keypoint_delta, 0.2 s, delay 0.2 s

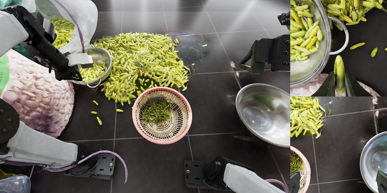R 290 245 203, 2 88 48, 100 1 -7, 90. L -292 401 288, 11 99 7, 41 1 -91, 11. Camera 562, -3 90 44, 100 4 0

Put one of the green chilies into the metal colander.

L486507551500499499503501490
